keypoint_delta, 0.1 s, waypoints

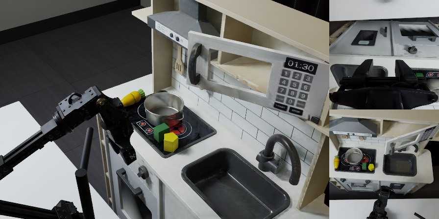R -85 538 567, 22 97 11, -59 4 81, 38. Camera 699, 0 60 80, 100 0 0

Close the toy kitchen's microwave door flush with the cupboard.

R512470499517490532542488504
